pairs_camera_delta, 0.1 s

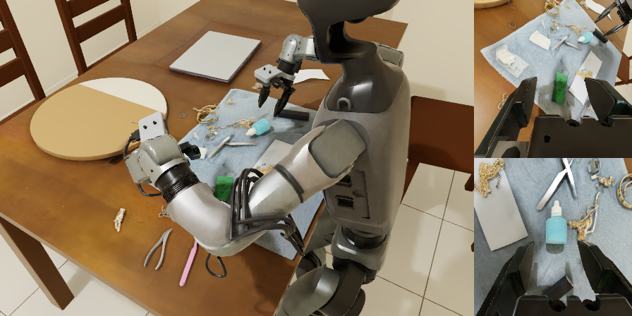R 86 -134 1011, -37 85 36, -63 -52 58, 51. L -108 0 766, 22 -7 97, 90 -37 -23, 58. Camera 661, 0 -73 -68

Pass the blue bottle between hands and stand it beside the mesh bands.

R: position x=-2 y=-2 z=-1 rotation rx=+0.1 ry=-0.4 rz=+0.5 grip=-1 | L: position x=+1 y=-6 z=-1 rotation rx=+1.1 ry=+0.1 rz=+0.3
